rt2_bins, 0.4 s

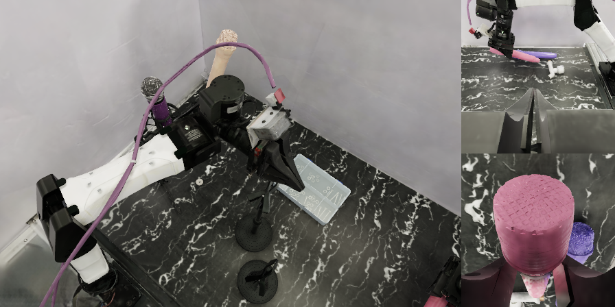R 492 -394 84, 26 0 -97, 1 -100 0, 35. L 382 20 386, -3 -100 0, -100 3 3, 0. Camera 149 -3 853, 39 29 -87, 61 -79 0

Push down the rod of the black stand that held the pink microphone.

0 128 128 128 128 128 128 255 128 128 128 128 127 128 255
